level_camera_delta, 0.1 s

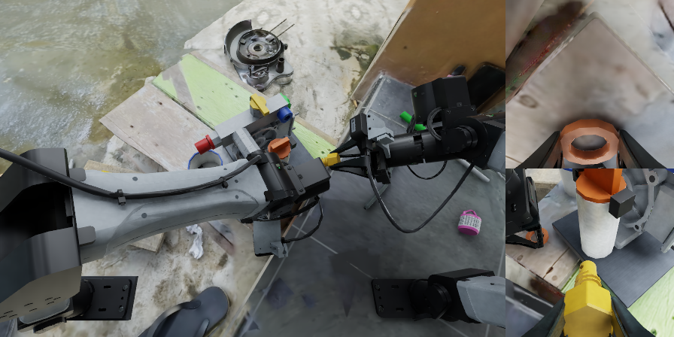R 174 438 205, -81 57 9, 12 1 99, 28. L 22 544 133, -2 99 15, -99 0 -14, 36. Camera 692, 0 92 39, 100 0 0

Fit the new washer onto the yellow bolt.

R500500500500500500472 L497494495498499501464
